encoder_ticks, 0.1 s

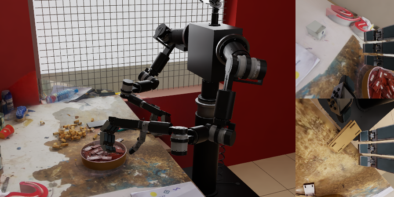R joints 124 -74 -111 -63 -85 -96 65, 265 -47 1, 42 9 -90, 0 -99 -10, 48, tips -112 -61 134, -112 -116 134, -89 -137 135, -65 -154 128. L joints -96 -69 -141 89 -83 -83 -76, 580 375 150, 25 32 -92, 96 -21 19, 58, tips -112 60 135, -120 128 137, -94 145 136, -70 163 128. Camera 938 1678 887, -32 -88 -34, -94 34 0
3458,1204,788,1327,1086,952,2788,48,-112,-61,134,-112,-116,134,-89,-137,135,-65,-154,128,952,1260,438,3060,1103,1104,1185,58,-112,60,135,-120,128,137,-94,145,136,-70,163,128

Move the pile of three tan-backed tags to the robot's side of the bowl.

3458,1204,788,1327,1086,952,2788,47,-112,-61,133,-112,-115,134,-89,-137,135,-65,-154,128,952,1260,438,3060,1103,1104,1185,57,-112,61,134,-120,128,137,-94,145,136,-70,163,128
